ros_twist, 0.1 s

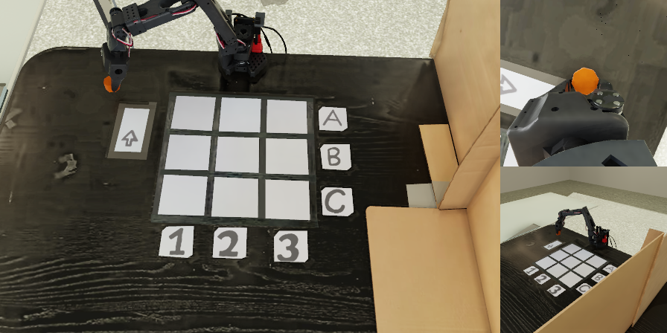R 104 -261 45, 11 -25 -96, -93 -37 -1, 29. Camera 744 71 795, -53 -3 -85, -10 99 3

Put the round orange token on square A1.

twist: {linear: {x: 0.011, y: 0.144, z: 0.013}, angular: {x: -0.06, y: -0.03, z: 0.28}}
gripper: {position: 0.017}
